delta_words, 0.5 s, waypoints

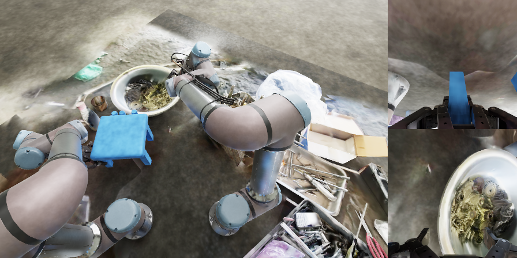R -82 776 736, -40 91 15, -84 -42 33, 87. L -409 839 342, 73 68 3, -4 1 100, 31. Camera 974, 1 85 52, 100 -1 0

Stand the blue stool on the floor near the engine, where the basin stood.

R right 0 tipaway 0 L right 164 down 11 away 82 cw 36 close 31
